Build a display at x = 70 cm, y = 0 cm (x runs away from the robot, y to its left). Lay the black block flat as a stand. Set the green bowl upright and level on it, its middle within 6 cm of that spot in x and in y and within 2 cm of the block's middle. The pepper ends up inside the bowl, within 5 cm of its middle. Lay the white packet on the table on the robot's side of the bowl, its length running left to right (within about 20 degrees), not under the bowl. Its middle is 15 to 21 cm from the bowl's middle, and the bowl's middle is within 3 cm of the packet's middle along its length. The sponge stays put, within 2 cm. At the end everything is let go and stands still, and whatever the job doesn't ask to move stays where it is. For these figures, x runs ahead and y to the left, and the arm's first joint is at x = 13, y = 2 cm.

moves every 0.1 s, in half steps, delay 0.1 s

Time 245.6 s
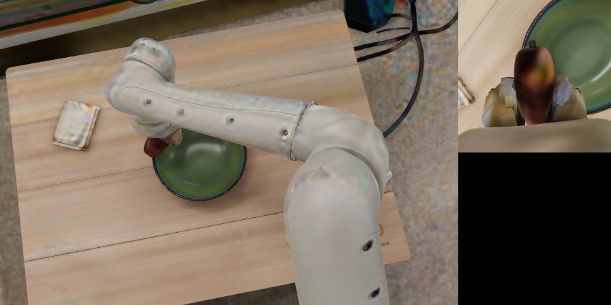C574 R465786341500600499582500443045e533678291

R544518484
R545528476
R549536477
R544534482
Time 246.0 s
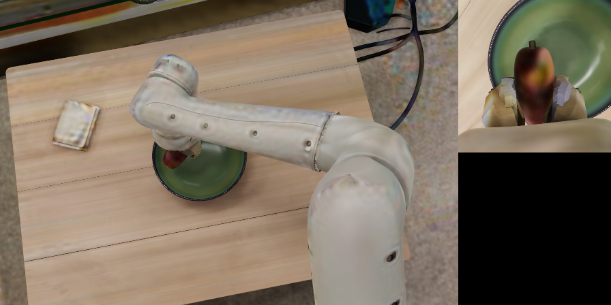C574 R474790337500600500582500443045e540677289

R525522486
R518522489
R516526491
R516526489
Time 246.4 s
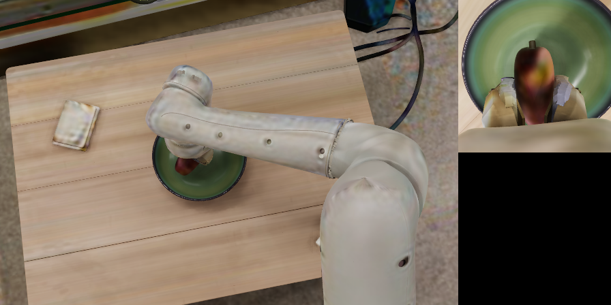C574 R478794335500600500582500442045e544678287

R511524494
R507520497
R505520497
R507518497
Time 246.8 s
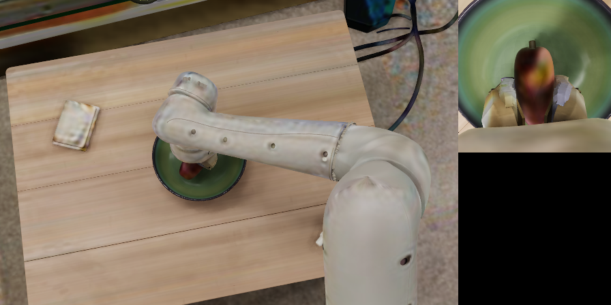C574 R480799333500600500582500442045e545680288

R507518497
R504518499
R502518498
R502512498500500500522
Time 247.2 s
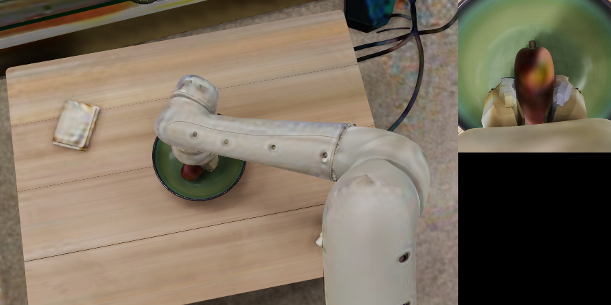C574 R481801333500600500582500442045e545681288

R502506498500500500522
R502504500500500500518
R502504500
R502504500
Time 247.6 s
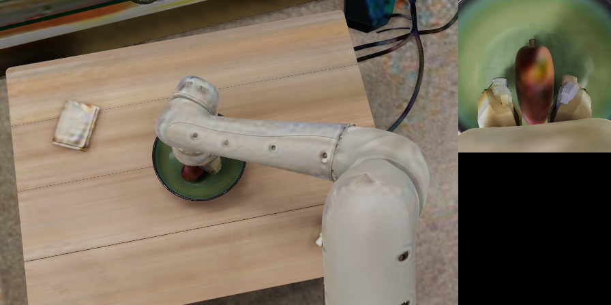C574 R481802333499600500582500442065e545681289

R502504500
R502504498
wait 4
R502474500
R502448500
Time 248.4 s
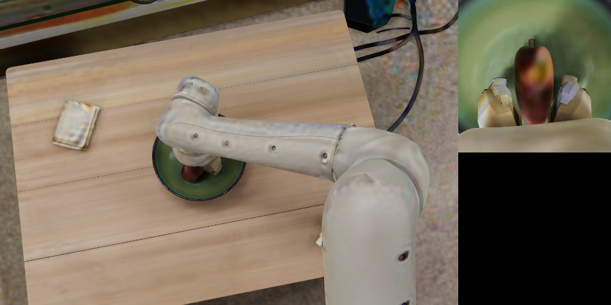C574 R481802333500600500582500442065e546681288

R519428497502502500525
R538426493502502500525
R559444489500504500514
R565462488
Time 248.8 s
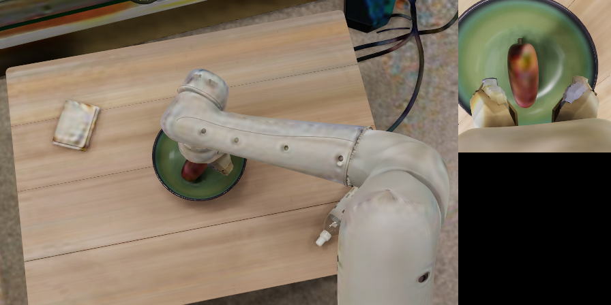C574 R485792331500600499581500442088e549675284

R570470485
R547478491
R547486491502504500500
R556490484
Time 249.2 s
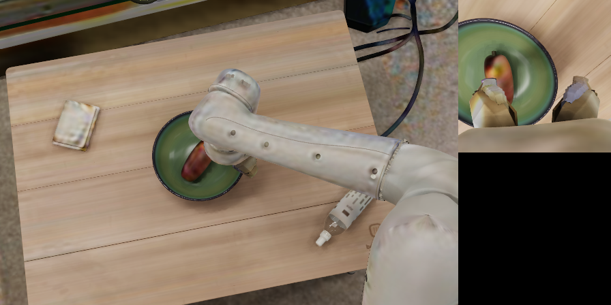C574 R498786329500600499580500440090e558670275

R573488481
R549490489
R547494489500504500500
R558496485
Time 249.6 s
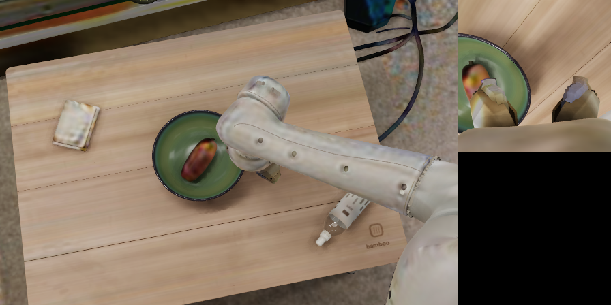C574 R509785326500600499580500440090e564667269

R573496481
R549496489
R549500489502504500500
R560502485
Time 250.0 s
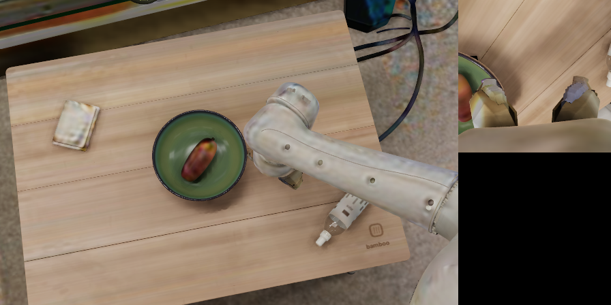C574 R520785323500600499579500439090e570666262

R570502483500504498500
R570502483
R571506481500504500500
R560504485
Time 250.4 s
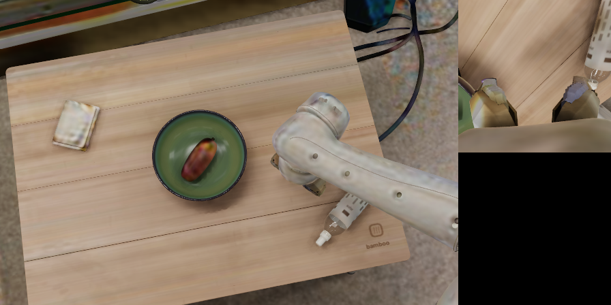C574 R532787319500600500579500438090e575665256

R560506485500506500500
R565510482
R552508485
R548510485
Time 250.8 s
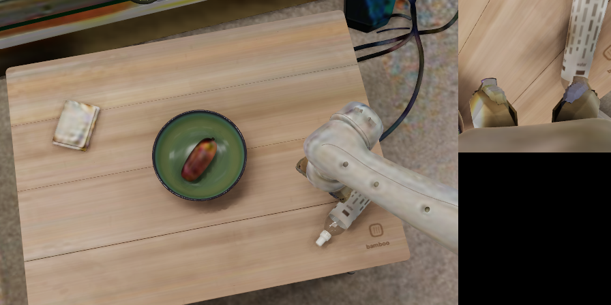C574 R544788316500600500577500436090e580664250

R552514485500504500500
R541510487
R537510489
R536512491
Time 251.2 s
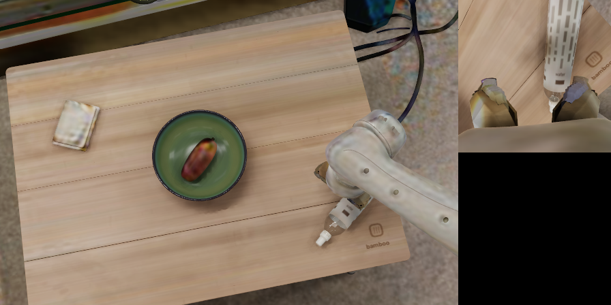C574 R553790314500600500576500435090e584665246

R534512490500504500500
R526510493
R523510494
R523510494
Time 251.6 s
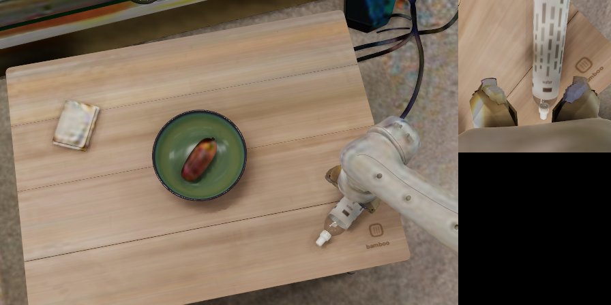C574 R559792312500600500575500434090e586665244

R519506497500502500500
R515506499
R511508498500502500500
R511510498
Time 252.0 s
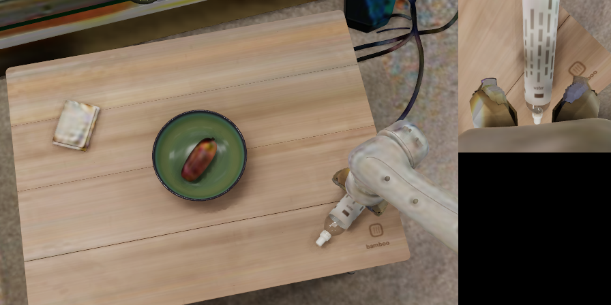C574 R562794311500600500575500433090e587666243

R511512498500502500500
R508508500
R504504501
hold
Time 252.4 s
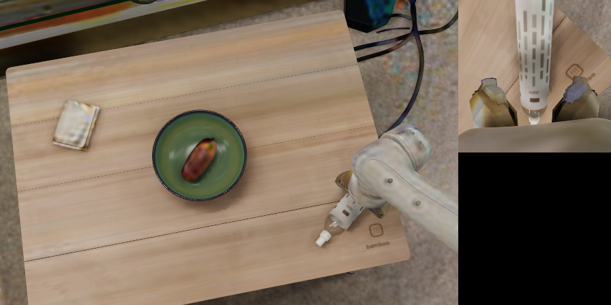C574 R564796311500600500574500433090e588667243

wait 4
R500516500
R500532500
R498542498
R494542499
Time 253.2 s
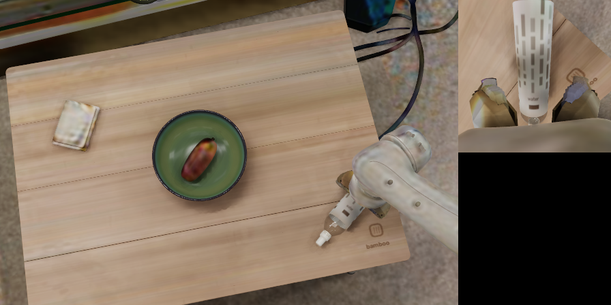C574 R564799311500600500574500432090e588669244

R494538499
R494534497
R494530497
R494526499
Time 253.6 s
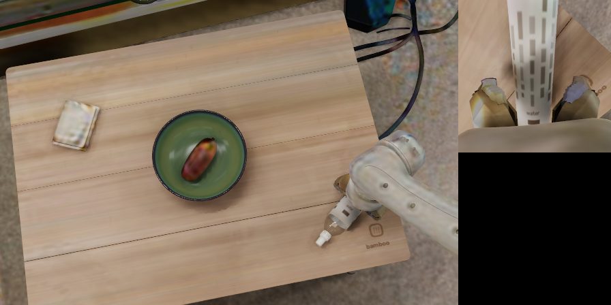C574 R564807311500600500574500432090e589673247

R494516499498500500460
R496506499500500500460
R496500501500500500460
R498500500500500500460
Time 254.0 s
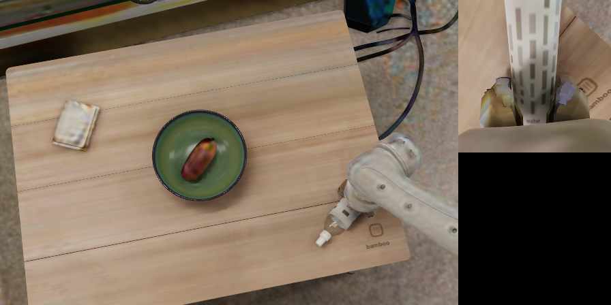C574 R564809311500600500574500432054e589675249

R498500498500500500460
R496500499500500500460
R498500500500500500460
R496482499
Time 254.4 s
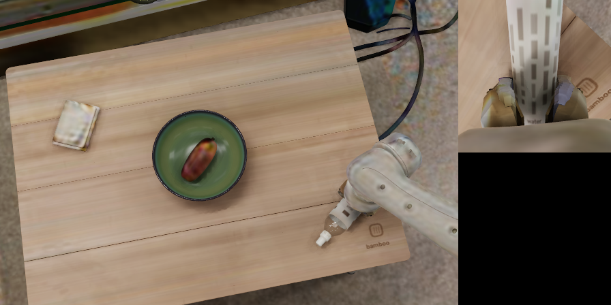C574 R564810311500600500573500432051e589675249

R496464499
R485452495
R471450492
R478468496
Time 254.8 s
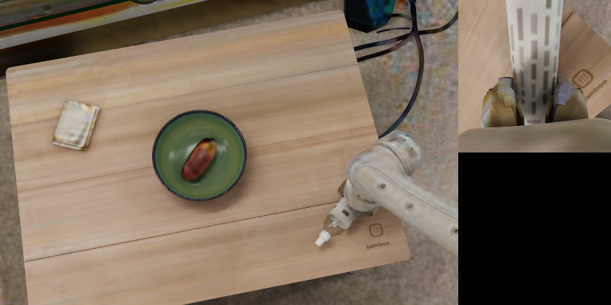C574 R563805310500600500573500432051e589672247

R492486500
R496496499
R496498499
R496496499
R496496499
R496498499
R496498499
R496498499
R496498499
R496498499
R498496500
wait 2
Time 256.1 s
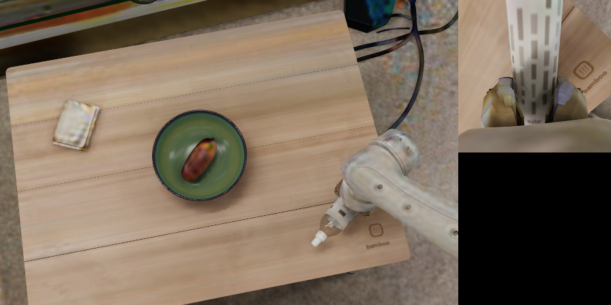C574 R560801310500600500573500432051e588669246

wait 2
R473496493500508500490
R448490484500516500490
R434490485500512500490
R432492485500510500490
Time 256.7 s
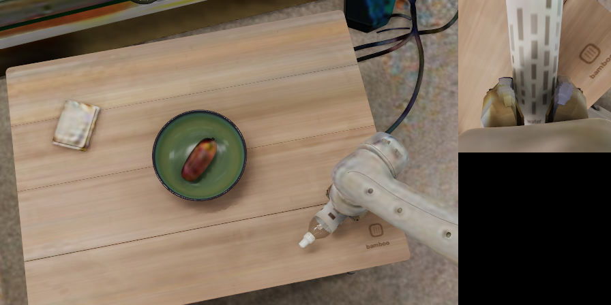C574 R554800307500600500567500426051e586668246

R428494484500510500490
R428496484502510500490
R426498484502510500490
R430498483500508500490
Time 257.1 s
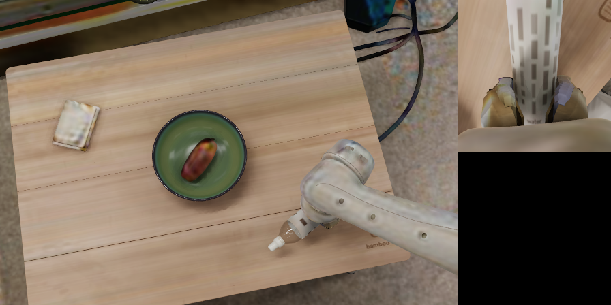C574 R540799303500600500560500420051e582666249

R430500483500508500490
R428502482500512500490
R438502486500510502490
R438502486502508502490
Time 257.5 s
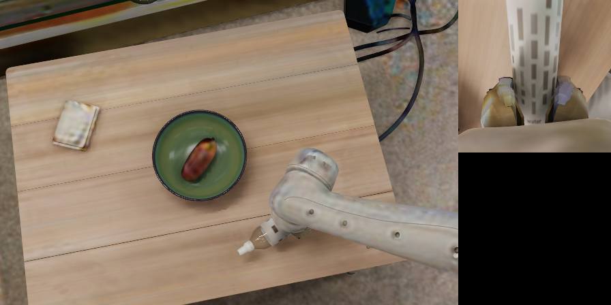C574 R527799299500600499552499415051e578666254

R432506481502512500490
R446504486500508500490
R445506488500508500490
R438510482500516500490
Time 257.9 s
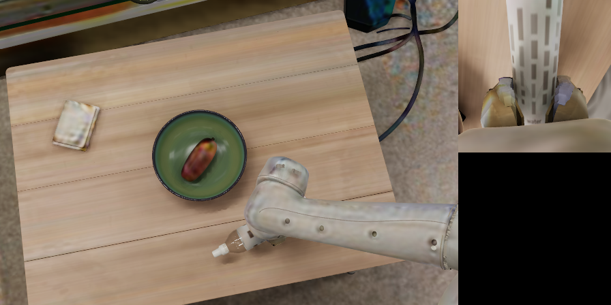C574 R516800296500600500544500410051e573667259

R429512478500516500490
R434512481498514500490
R440514482498514502490
R448516484500514502490
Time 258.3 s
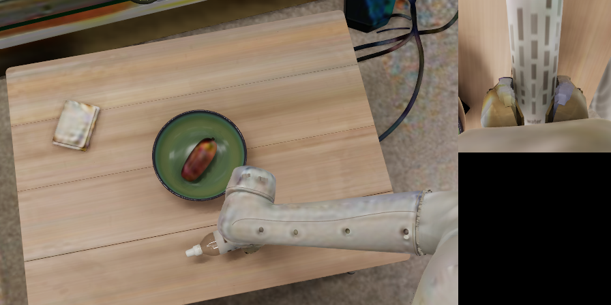C574 R505801293500600500533500406051e569669265

R467512490500508500490
R473512491500508500490
R475514491500510500490
R475514491498508502490
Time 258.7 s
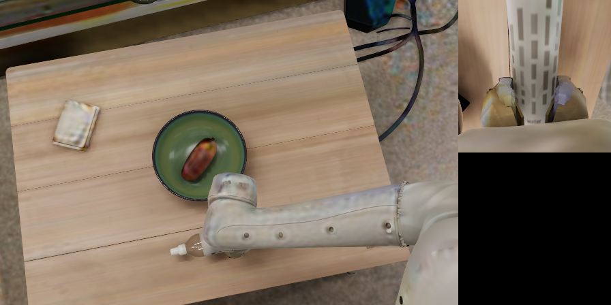C574 R497803291500600501523500403050e565671270

R483516495
R488518498
R490518498
R494514499
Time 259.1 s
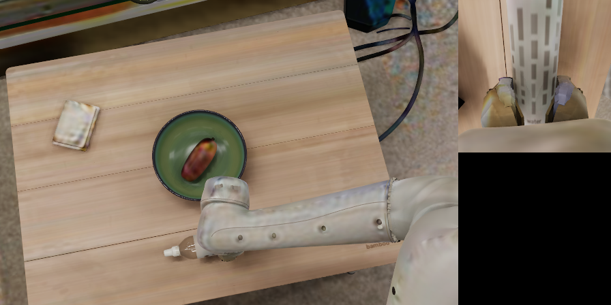C574 R494806290500600500520500402050e563674273

R496514499
R498516500
R498516500
R500510500500500500524
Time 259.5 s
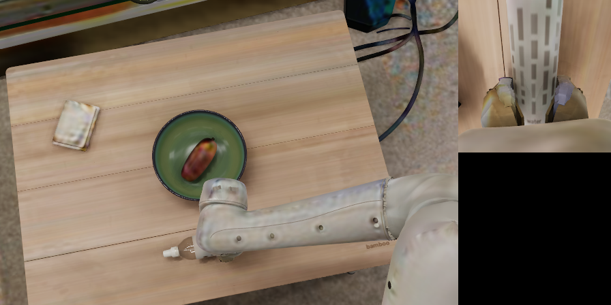C574 R494808290499600500520500402050e563675274

R500504500500500500524
R500502500500500500519
hold
hold
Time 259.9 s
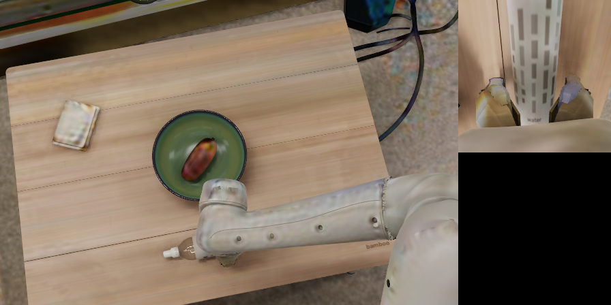C574 R493809290500600500520500402073e562676274

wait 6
R500476500
R500452500
R513426507
R528412513
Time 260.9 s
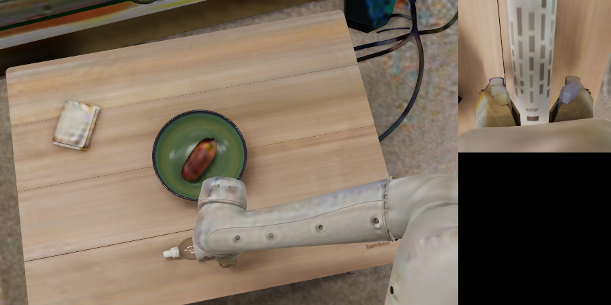C574 R493804289500600499521499402073e563672271

R551408522
R566412527
R580420530
R584424530
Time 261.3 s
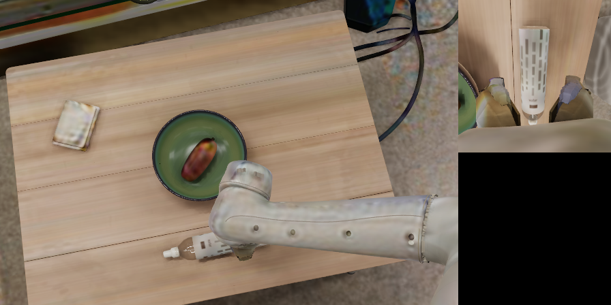C574 R503787292499600499522499402073e569661257

R586434529
R585442526
R560460518
R535478511
